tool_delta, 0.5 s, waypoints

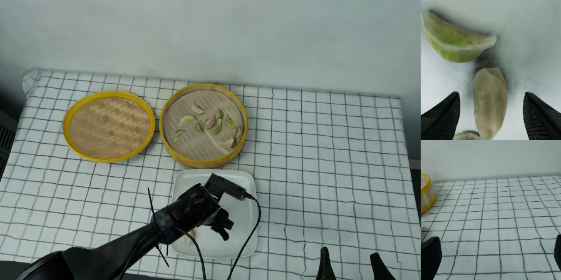R 289 618 -14, 7 26 96, 99 6 -9, 99. L -13 736 87, 4 100 4, 88 -2 -48, 52. Camera 773, -1 93 38, 100 1 0

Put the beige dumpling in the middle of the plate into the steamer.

R500500500 L498500511500498500494
